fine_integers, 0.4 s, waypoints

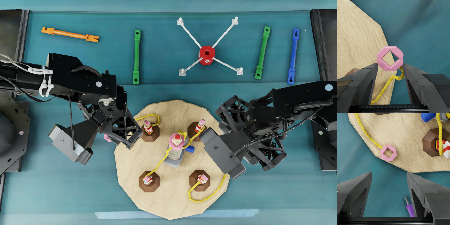R -46 -138 132, -11 15 -98, 80 60 0, 41. L -6 142 88, -13 14 -98, 63 78 3, 29. Camera -160 12 775, 28 -1 -96, 0 -100 1
-4584,-13808,13167,-13306,-26632,-1264,4114,-628,14190,8831,-9815,-28014,-1321,2879

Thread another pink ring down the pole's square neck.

-5071,-14086,6938,-11397,-27420,-937,4181,4026,10499,13333,-7748,-28776,-765,1862
